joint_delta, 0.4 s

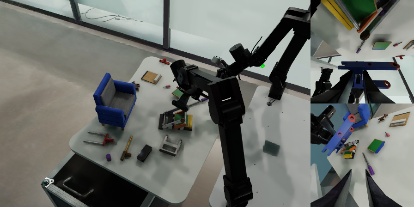R joints -5 83 11 29 -46 0, 270 -191 105, 55 68 -49, 48 -74 -48, 33. L joints -40 122 94 -41 26 -124, 318 -76 134, -5 -54 -84, 98 -17 5, 20. Camera 58 757 1024, 32 -58 -75, -88 -48 0

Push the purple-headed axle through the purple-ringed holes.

R427602504500441202501 L500500500500500500480
